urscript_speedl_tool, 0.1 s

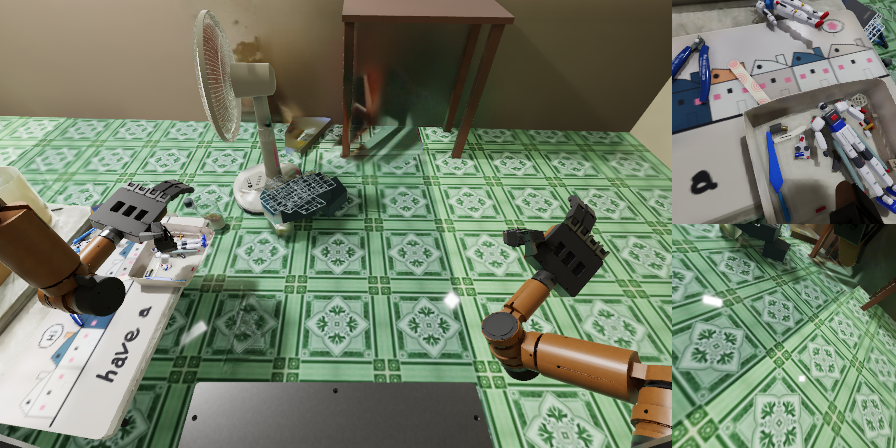R 517 640 567, -15 68 72, -99 -5 -16, 150, tips -94 -46 167, -184 -207 115, -161 -231 111, -37 -90 43, -19 -109 35. L -493 695 635, -3 99 17, -37 -16 92, 151, tips -95 46 167, -183 208 115, -159 231 111, -37 91 42, -19 109 34. Base. Camera 803, 0 73 69, 100 0 0

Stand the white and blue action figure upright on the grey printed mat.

speedl(in_tool([0.010, -0.004, 0.008, 0.00, 0.00, 0.00]), a=5) # right
rq_move(0) # right
set_thumb([0.000, 0.000, 0.000]) # right
set_index([0.000, 0.000, 0.000]) # right
set_middle([0.000, 0.000, 0.000]) # right
set_ring([0.000, 0.000, 0.000]) # right
set_little([0.000, 0.000, 0.000]) # right
speedl(in_tool([-0.001, 0.005, 0.005, 0.00, 0.00, 0.00]), a=5) # left
rq_move(0) # left
set_thumb([0.000, 0.000, 0.000]) # left
set_index([0.000, 0.000, 0.000]) # left
set_middle([0.000, 0.000, 0.000]) # left
set_ring([0.000, 0.000, 0.000]) # left
set_little([0.000, 0.000, 0.000]) # left
set_base([0.000, 0.000, 0.00])
